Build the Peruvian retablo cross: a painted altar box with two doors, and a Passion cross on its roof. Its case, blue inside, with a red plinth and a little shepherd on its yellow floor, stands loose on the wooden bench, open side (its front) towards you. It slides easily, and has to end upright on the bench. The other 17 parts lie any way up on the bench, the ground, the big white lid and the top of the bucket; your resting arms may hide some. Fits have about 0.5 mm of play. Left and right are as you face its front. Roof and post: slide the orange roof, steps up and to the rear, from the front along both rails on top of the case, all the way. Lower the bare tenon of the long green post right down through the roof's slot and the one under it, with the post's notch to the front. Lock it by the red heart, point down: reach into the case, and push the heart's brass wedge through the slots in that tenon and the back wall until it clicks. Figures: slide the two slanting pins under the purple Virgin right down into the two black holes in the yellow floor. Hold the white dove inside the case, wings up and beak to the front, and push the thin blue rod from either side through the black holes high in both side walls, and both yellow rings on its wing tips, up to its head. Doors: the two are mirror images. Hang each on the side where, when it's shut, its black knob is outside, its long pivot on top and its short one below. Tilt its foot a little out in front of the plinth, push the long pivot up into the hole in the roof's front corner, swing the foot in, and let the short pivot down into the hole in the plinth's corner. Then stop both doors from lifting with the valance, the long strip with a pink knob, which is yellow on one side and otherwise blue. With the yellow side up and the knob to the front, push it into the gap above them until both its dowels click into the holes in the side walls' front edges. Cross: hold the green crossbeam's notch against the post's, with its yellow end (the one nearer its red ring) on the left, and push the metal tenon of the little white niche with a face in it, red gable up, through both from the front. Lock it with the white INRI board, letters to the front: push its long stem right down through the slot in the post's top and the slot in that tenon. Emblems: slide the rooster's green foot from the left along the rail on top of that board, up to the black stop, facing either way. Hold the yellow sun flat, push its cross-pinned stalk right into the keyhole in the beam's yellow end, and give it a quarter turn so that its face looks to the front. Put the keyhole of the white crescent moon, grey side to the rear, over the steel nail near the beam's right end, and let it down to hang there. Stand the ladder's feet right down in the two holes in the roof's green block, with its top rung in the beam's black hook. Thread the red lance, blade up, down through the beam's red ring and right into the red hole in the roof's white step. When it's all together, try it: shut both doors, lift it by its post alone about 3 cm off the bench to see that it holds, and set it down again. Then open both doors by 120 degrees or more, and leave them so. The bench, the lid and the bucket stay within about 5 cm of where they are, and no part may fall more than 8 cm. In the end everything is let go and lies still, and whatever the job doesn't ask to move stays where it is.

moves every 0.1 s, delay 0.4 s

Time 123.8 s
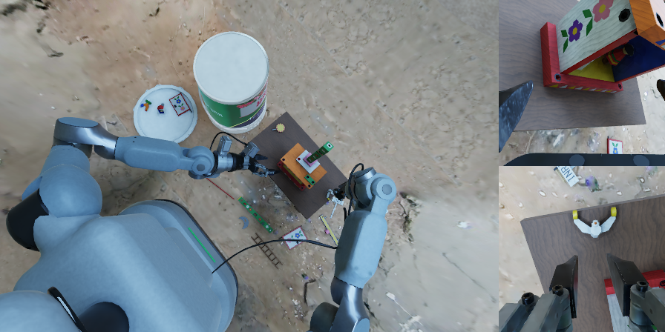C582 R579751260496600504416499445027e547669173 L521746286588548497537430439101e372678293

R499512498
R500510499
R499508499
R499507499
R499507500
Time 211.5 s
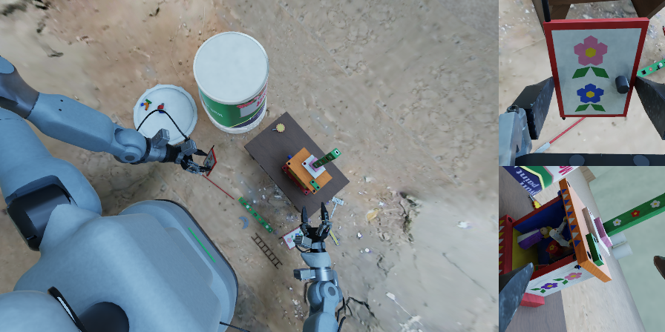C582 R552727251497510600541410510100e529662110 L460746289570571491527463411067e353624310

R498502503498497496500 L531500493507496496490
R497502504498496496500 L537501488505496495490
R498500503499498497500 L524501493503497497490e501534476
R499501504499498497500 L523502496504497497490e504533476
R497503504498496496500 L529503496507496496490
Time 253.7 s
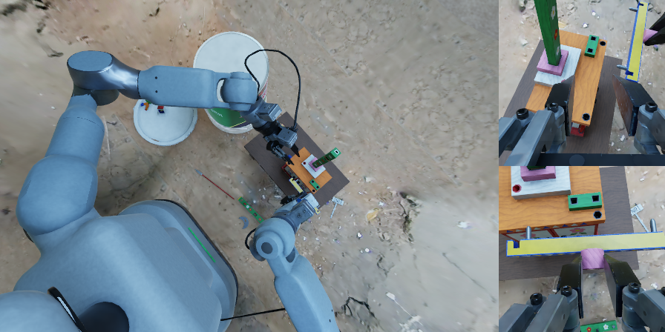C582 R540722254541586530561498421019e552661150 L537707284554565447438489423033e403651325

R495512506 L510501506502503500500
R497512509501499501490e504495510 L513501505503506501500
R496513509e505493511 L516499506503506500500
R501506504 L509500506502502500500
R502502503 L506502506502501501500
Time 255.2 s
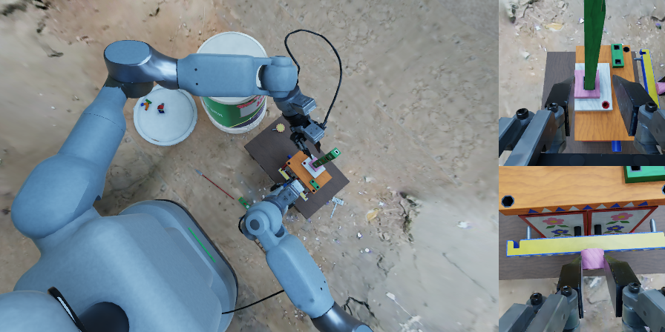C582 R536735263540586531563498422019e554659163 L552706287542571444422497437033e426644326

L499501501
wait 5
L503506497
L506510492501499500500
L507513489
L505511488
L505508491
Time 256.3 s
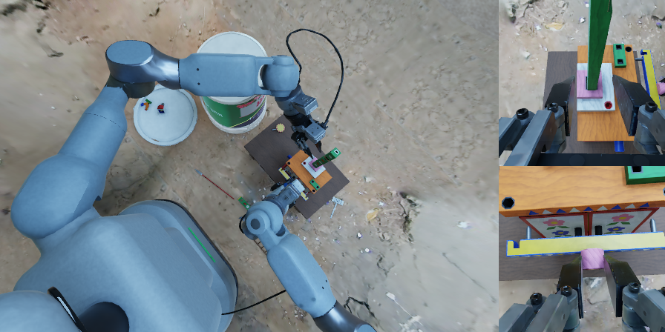C582 R536735263540586531563499422019e555657164 L553707287542572444422497437033e428645326

L504506495
L504505496
L504506496
L504506495
L504506495
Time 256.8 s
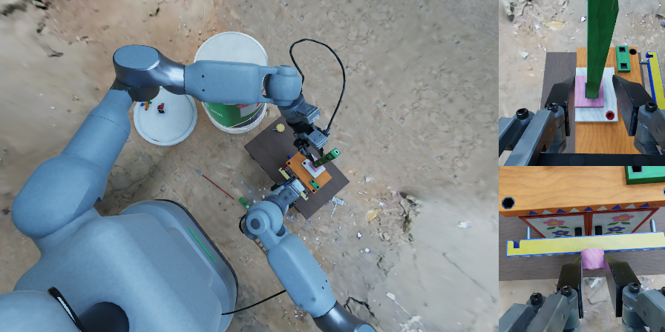C582 R536735263540586531563499422019e555657164 L555711283542572445423497437033e430647325

L504505495
L502503497
L501501498
hold
hold
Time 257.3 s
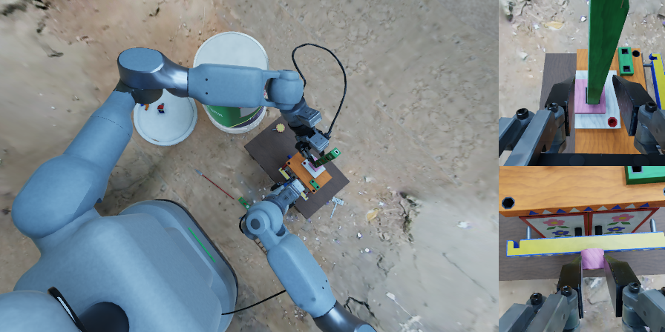C582 R536735263540586531563499422019e555657164 L557714282542572445423497437033e431648324

L501501499500500500492
L501501499500500500492
L501501499500500500484
L501500499500500500484
L501500499499500500486
L500500500499500500489
L500500500500500500491
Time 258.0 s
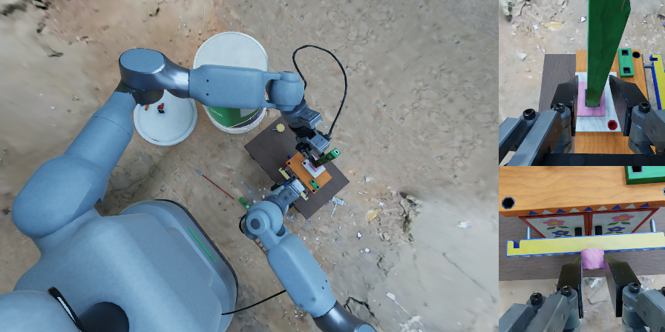C582 R536735263540586531563499422019e555657164 L557714281542572445423497437022e432648324

L500500500500500500495
L500500500500500500495
R501500502500500498490 L500500500500500500495
R503500503501500497490
R502500502
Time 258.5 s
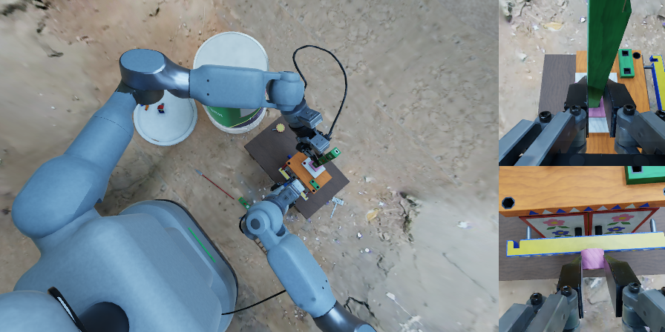C582 R536735263540586531563499422019e555657164 L557714281542572445423497437012e432648324

Re502495503
Re502495502
hold
hold
hold
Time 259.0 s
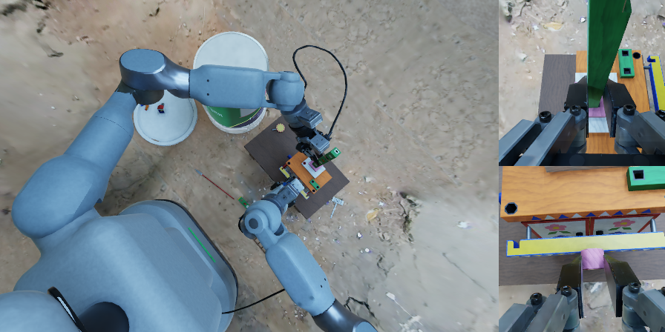C582 R537735264542585532563498422019e555657165 L557714281542572445423497437012e432648324

R502500501
R504500502
R505500503
R505500504e505490506
R505500504e506488507
R506499504
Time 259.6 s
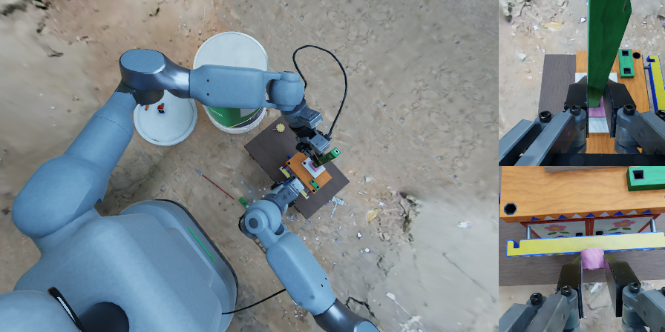C582 R537735265542585532563498422019e556655166 L557714281542572445423497437012e432648324

R504500502
R502500502
R502500502e504491505
R502500502e505489506
R504499502
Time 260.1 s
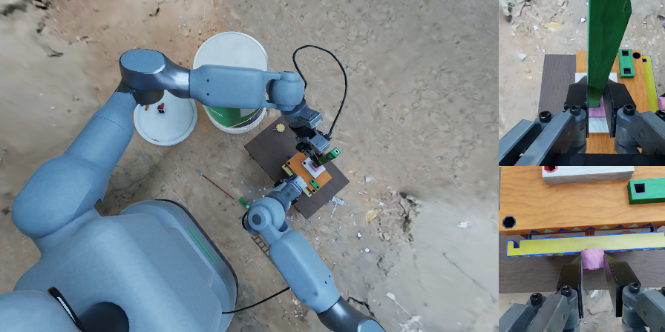C582 R540735266542585532563498422019e557652168 L557714281542572445423497437012e432648324

R503500501
hold
Re502496502
Re502496502
hold
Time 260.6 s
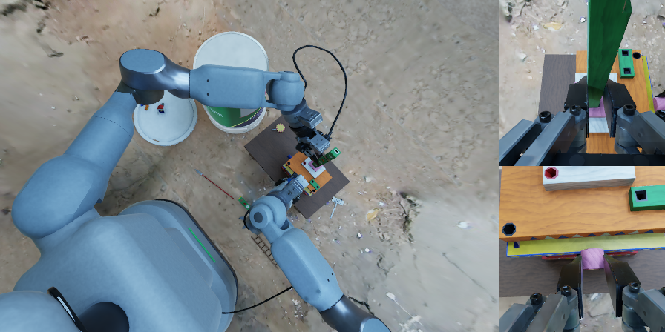C582 R541735267542585532563498422019e558650169 L557714281542572445423497437012e432648324

hold
hold
R500500500500500500508
hold
R501500501
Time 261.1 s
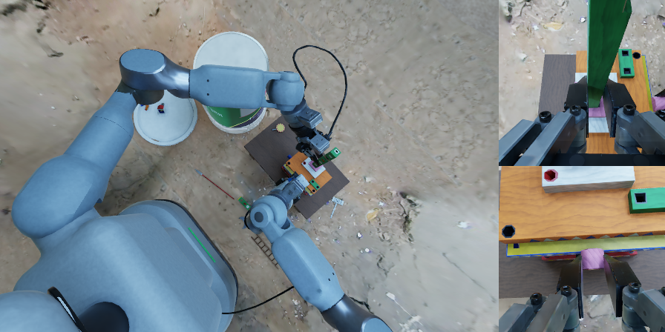C582 R541735267542585532563498422019e559649170 L557714281542572445423497437012e432648324

R502500502e503491506
R502500502e504489507
R503500502
R504500503
R504500503
R503500502
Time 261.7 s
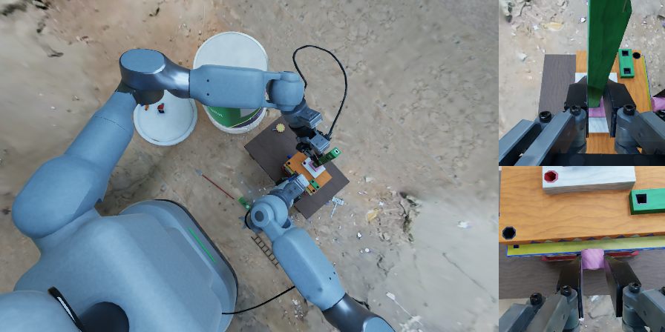C582 R541735268542585532563498422019e559647171 L557714281542572445423497437012e432648324

R503500502e503491506
R502500502e503491505
R502499502
R501499501
R501499501
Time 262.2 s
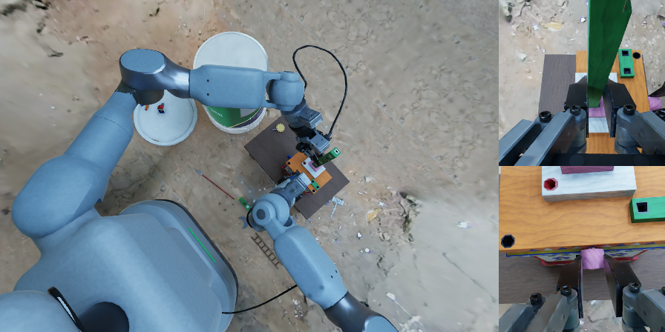C582 R542735269542585531563498422019e560645172 L557714281542572445423497437012e432648324

R501499501
R501499501
R501499501
R501499501
R502499502
R503499502
R503498503
R503498503
R503498502e502492504
R503498502e502492504
R503498502
R503498502
R503498502
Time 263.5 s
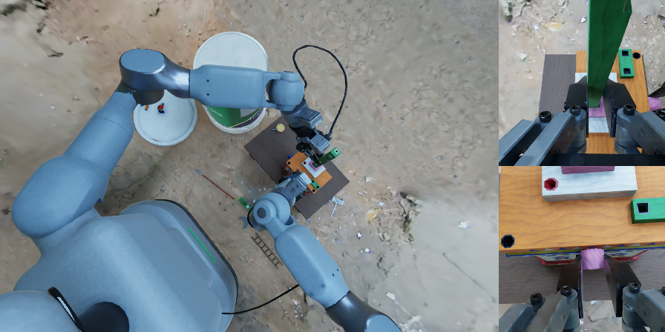C582 R543735269541586531563498423019e561643173 L557714281542572445423497437012e432648324

R502499502
R502499502
R502499502
R502499501500500500540 L500500500500500500521
R501500500500500500540 L500500500500500500521
R496494496499500500532 L499498502500500500516
R493487493499500500513 L498495503500500500505
R489488490501501503500 L496492506
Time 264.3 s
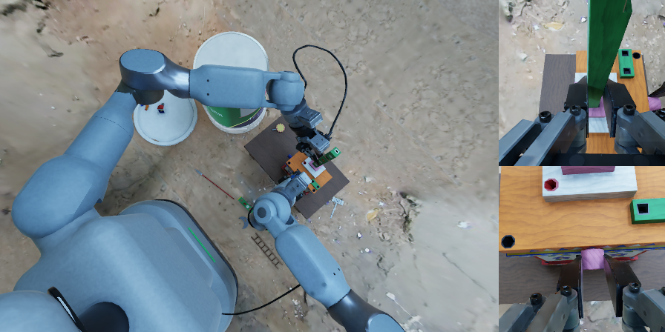C582 R543735270542585532563498423029e561641174 L557714281542572445423497437015e432648324

R487493487501503506500e504490491 L495490509
R487504483502506510500e503495485 L494488510
R489511483503508512500 L495486510
R489522478502511514500 L494484511
R487524479502511515500 L493483512
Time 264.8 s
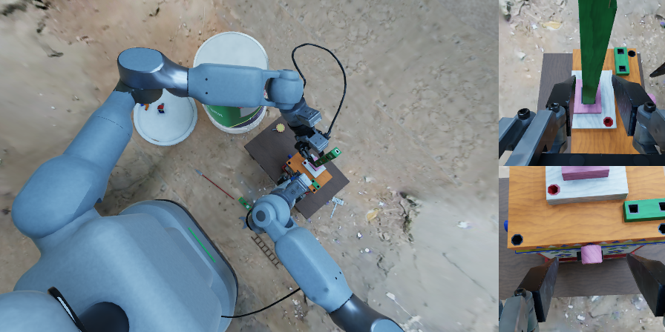C582 R541731267540586531562500421060e562640172 L556713282541572444422496437031e431647324

R488526478501512515500 L492482513
R490525479501513514500 L492481513
R490526479501513514500 L491479515
R490526479501513514500 L490478516
R491525478500514513500 L494485511
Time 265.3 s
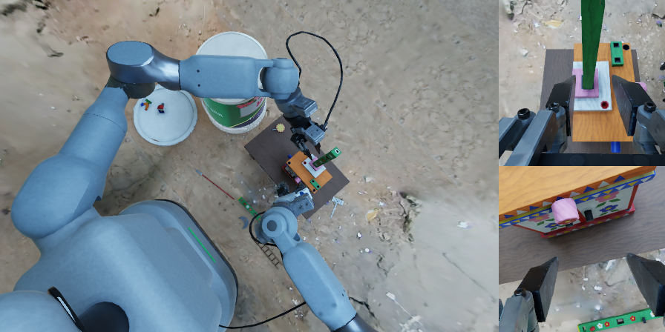C582 R535739259525592531545517412060e561642161 L552707287541572444423496437031e427644326

R490525478499515513500e488517475 L499493504
R490525479499515513500e487518477 L501498500
R489526479499515513500 L501498500
R490525479498515512500 L501498500
R490525479497516511500 L501498501
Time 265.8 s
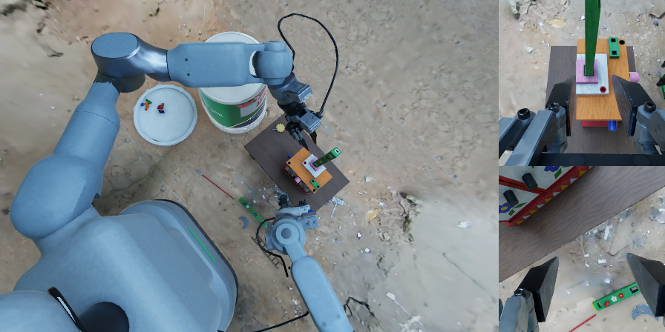C582 R530752248509595529514528405060e557649147 L547700292542572445423496437031e422641328

R490525479497516511500e482521480 L501498501
R489525479496516511500e479523478 L501498500
R488525478496516511500 L501498500
R489524480496516510500 L501498501
R491525479495517509500e478521484 L501498501
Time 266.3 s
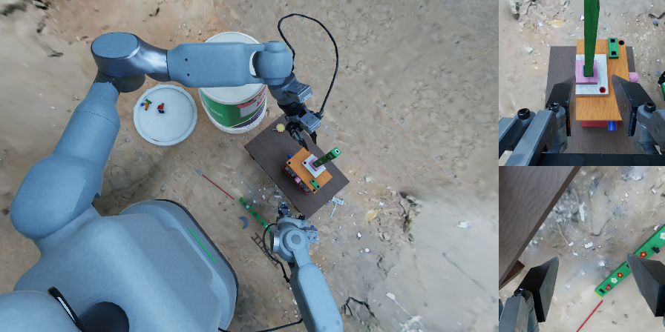C582 R526764240497596527481526405060e551656138 L547700292542572445423496437031e422641328

R490524479494517509500e474524483 L501498500
R490515487497510507500 L501498500
R492513489497508505500 L501498501e500494502
R493513489496510505500 L501498501e500493502
R491515487496510505500e476519490 L500499503
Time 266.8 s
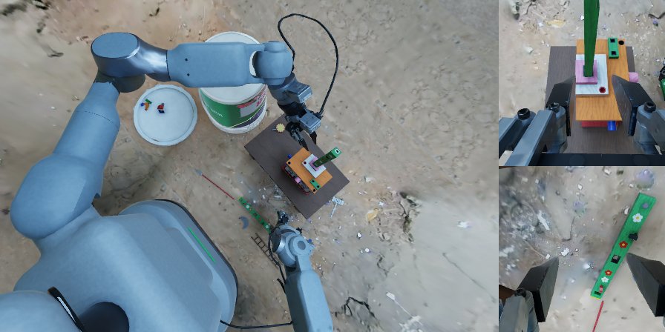C582 R521776230488597521450513414060e542666131 L547700292542572445423496437031e422640328

R494509493498505503500e475519490 L500499503
R492508493498505504500 L501499502
R494507494498506504500 L501498502
R494507493498505503500e483512495 L501498502
R494506494498504502500e479514494 L501499502
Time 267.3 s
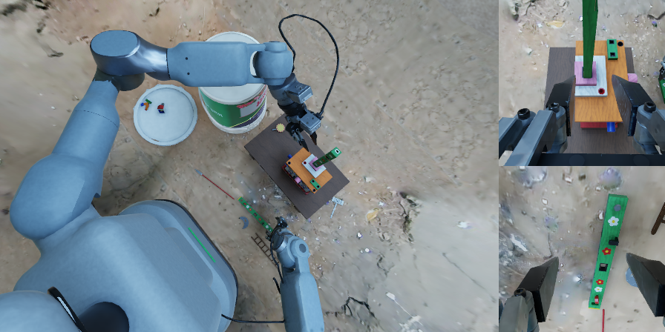C582 R519782225484597518438505422060e534672128 L547700292542572444423496437031e422639329

R492506495498505503500 L500499501
R494506495498504503500
R495506495499504503500 L501499502
R495504495499503502500e479513495 L501499502
R495502496e480512496 L501499502
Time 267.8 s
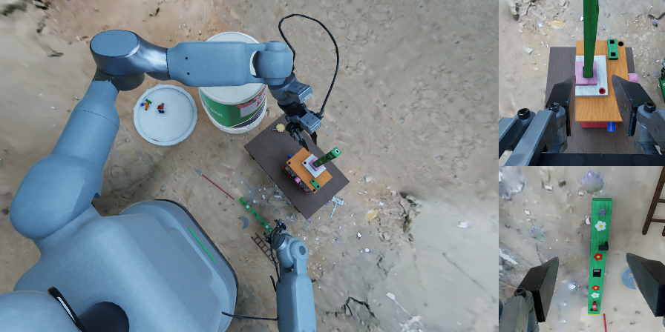C582 R518785223483597517431500428060e526678125 L548700292542572444423496437032e422639329

R493501499 L500499502
R496500500 L500499502
R496500500 L501499502
R496500499 L501499502
R496500499 L501499502
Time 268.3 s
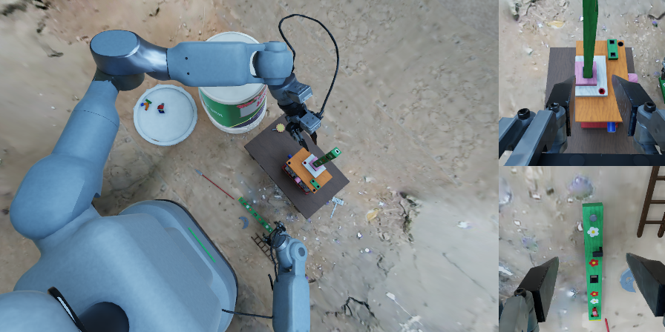C582 R517786222482597516428498431060e521681124 L547700292542572444422496437032e422639329

R496500499 L500499502
R497499499 L500499502
R498499500 L501499502
hold
hold
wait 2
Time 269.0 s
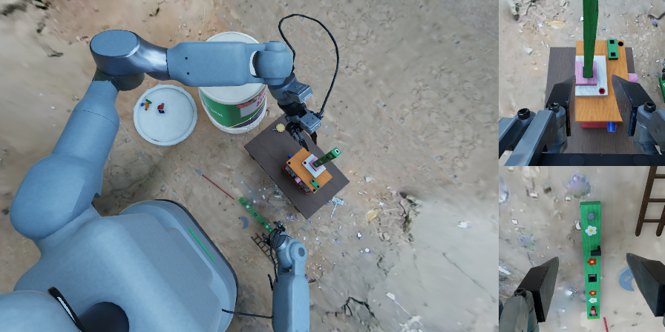C582 R516786222481597516428498430060e521682125 L547700292542572445423496437032e422639329

R498512500500500501477
R498521500500500501477
R498524498499501500484e480515506
R498515498499500500495e479514503
R496511500
R500512501
R499512501
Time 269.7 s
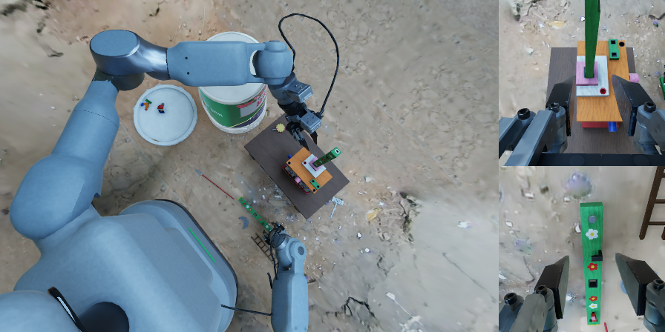C582 R516791222481597516429498430040e519683126 L548699292542572445423497437032e422639329

R499511500e489507503
R500508500e488507502
R498507500
R499508500
R499508501
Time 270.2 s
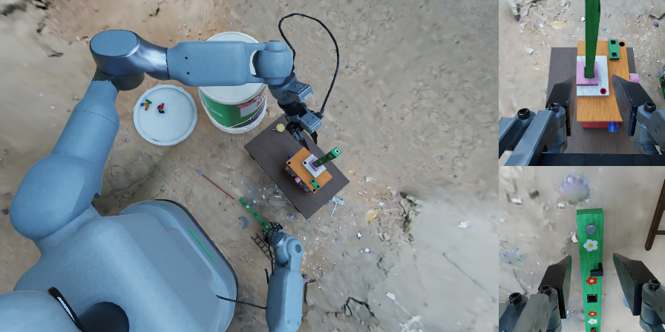C582 R515797223480597516429497430038e513688128 L548699292542572445423497437032e422639329

R499507500
R500504500
R500502500
hold
hold
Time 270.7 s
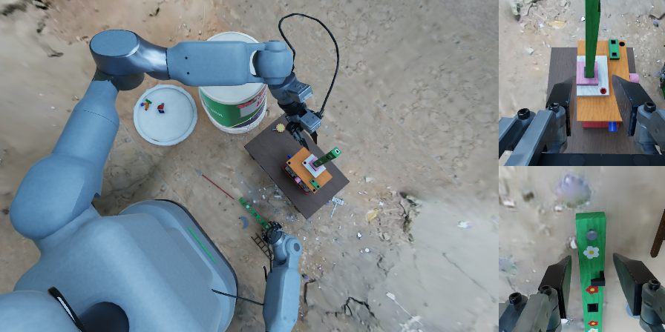C582 R514800223480597516428497430038e510690129 L548699292542572445423497437032e422639329

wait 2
R500501501500500500462
R500501501501501500462
R501500501501500499475
R500500500500500500478
R500500499500500500478
